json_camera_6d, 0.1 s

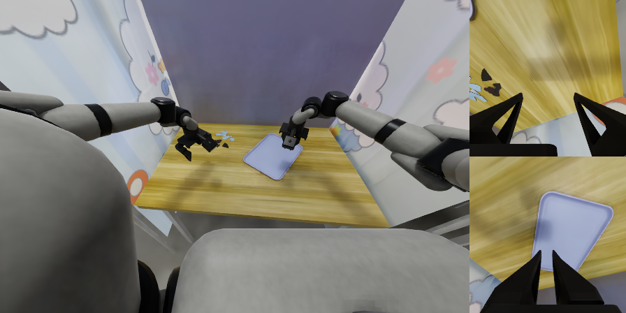R 232 -41 638, 0 70 71, -89 -32 32, 19. L -160 -17 631, 1 69 72, -58 59 -56, 89. Base. Camera 560, -1 -69 -72
{"right": {"position": [0.232, -0.041, 0.638], "rotation": [-0.451, 0.638, -0.623, -0.892, -0.321, 0.318], "gripper": 0.019}, "left": {"position": [-0.160, -0.017, 0.631], "rotation": [0.815, 0.414, -0.404, -0.579, 0.593, -0.560], "gripper": 0.089}, "base": [0.000, 0.000, 0.000]}

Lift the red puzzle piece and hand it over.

{"right": {"position": [0.232, -0.041, 0.638], "rotation": [-0.451, 0.638, -0.624, -0.893, -0.320, 0.318], "gripper": 0.018}, "left": {"position": [-0.160, -0.017, 0.631], "rotation": [0.815, 0.414, -0.404, -0.579, 0.593, -0.560], "gripper": 0.089}, "base": [0.010, -0.001, -0.003]}
